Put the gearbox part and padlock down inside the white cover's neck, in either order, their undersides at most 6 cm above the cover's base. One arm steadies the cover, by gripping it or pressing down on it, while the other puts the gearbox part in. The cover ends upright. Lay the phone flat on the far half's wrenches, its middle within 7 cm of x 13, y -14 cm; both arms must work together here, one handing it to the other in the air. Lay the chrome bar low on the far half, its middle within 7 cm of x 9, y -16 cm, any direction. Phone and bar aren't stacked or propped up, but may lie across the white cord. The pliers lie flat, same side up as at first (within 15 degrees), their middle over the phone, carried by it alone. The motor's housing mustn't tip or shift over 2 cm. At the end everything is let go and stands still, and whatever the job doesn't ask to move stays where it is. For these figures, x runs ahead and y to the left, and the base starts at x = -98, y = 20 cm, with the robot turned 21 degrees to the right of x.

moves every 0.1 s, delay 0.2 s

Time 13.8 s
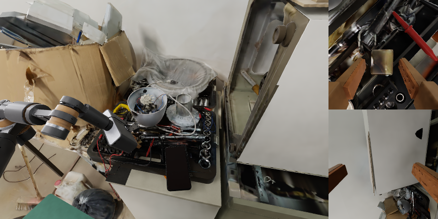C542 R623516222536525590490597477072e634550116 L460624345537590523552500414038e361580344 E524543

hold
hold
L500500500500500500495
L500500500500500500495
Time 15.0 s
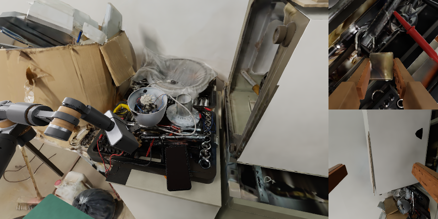C542 R623516222536525590490597477072e634550115 L461625345537590523552500414023e361580344 E524543

L498488499500500500505
L497486498
L497486499
L498486499
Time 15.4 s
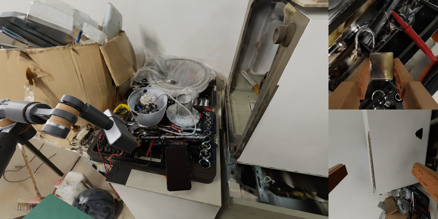C542 R623516222536525590490597477072e634550115 L460622345537590522552500415023e361578344 E524543

L498486499
L498486499
L497486499
L499492500
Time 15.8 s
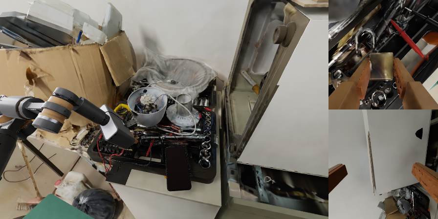C542 R623516222536525590490597477072e634550115 L459616344537590522552500415023e361575345 E524543

L500498501
L500499500
hold
L504496499502504502500e509496505
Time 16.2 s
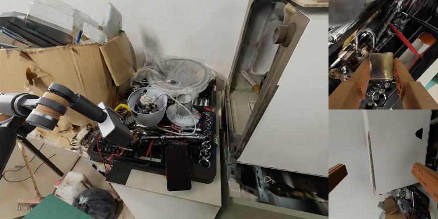C542 R623516222536525590490597477072e634550116 L459614344537590522552500415023e364572347 E524544

L514485496505512508500e533485517
L523471491508522515500e561469526
L527459484511529519500e578455525
L524454481513530521500e580446515
L517458481512526520500e570449504
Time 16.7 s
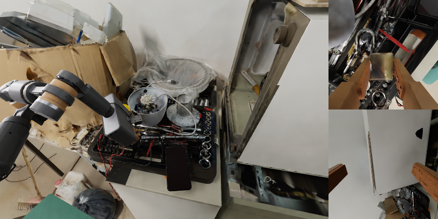C542 R622516222536525590490597477072e634550115 L465604340524594523523517404023e382562353 E524544

L510471486508516513500e545465498
L504488494503506504500e516486498
L501497498
hold
